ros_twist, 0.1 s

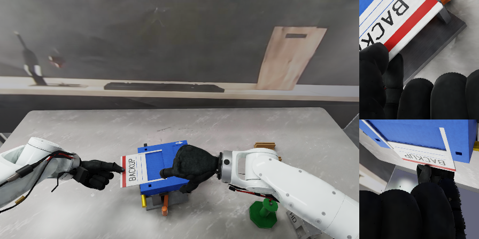R 371 1 186, -23 47 -85, -50 -81 -31, 46, tips -9 -120 189, 6 -175 197, 2 -129 114, 45 -151 89, 21 -128 75. L 443 178 130, 23 -97 1, 0 -1 -100, 0, tips -10 157 195, -14 155 184, -16 130 115, -2 131 104, 11 127 98. Camera 86 -10 711, 72 0 -70, 1 -100 1

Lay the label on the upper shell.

right_twist: {linear: {x: 0.000, y: 0.000, z: 0.000}, angular: {x: 0.00, y: 0.00, z: 0.00}}
right_gripper: {position: 0.049}
right_thumb: {thumb_x: 0.000, thumb_y: 0.000, thumb_z: 0.000}
right_index: {index_x: 0.000, index_y: 0.000, index_z: 0.000}
right_middle: {middle_x: 0.000, middle_y: 0.000, middle_z: 0.000}
right_ring: {ring_x: 0.000, ring_y: 0.000, ring_z: 0.000}
right_little: {little_x: 0.000, little_y: 0.000, little_z: 0.000}
left_twist: {linear: {x: 0.004, y: -0.026, z: 0.001}, angular: {x: 0.00, y: 0.00, z: 0.00}}
left_gripper: {position: 0.000}
left_thumb: {thumb_x: 0.000, thumb_y: 0.000, thumb_z: 0.000}
left_index: {index_x: 0.000, index_y: 0.000, index_z: 0.000}
left_middle: {middle_x: 0.000, middle_y: 0.000, middle_z: 0.000}
left_ring: {ring_x: 0.000, ring_y: 0.000, ring_z: 0.000}
left_little: {little_x: 0.000, little_y: 0.000, little_z: 0.000}
